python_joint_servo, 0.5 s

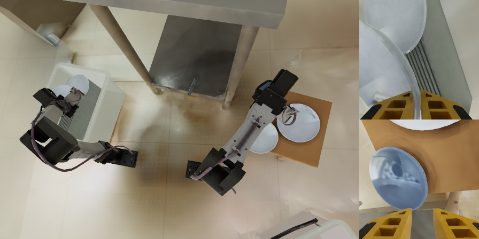R joints -29 88 76 -53 1 92, 318 -408 373, 36 -20 -91, -78 47 -41, 19. L joints 53 88 44 -14 1 84, 218 520 262, 34 43 -83, -41 -73 -55, 3. Camera 31 -214 1126, 21 17 -96, 17 -98 -14
right.servo_j([-0.504, 1.541, 1.321, -0.930, 0.014, 1.601])
right.gripper.move(0.019)
left.servo_j([0.926, 1.530, 0.777, -0.238, 0.024, 1.460])
left.gripper.move(0.003)

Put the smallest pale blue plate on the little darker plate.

right.servo_j([-0.504, 1.541, 1.321, -0.931, 0.014, 1.601])
right.gripper.move(0.020)
left.servo_j([0.891, 1.483, 0.860, -0.350, -0.062, 1.462])
left.gripper.move(0.000)
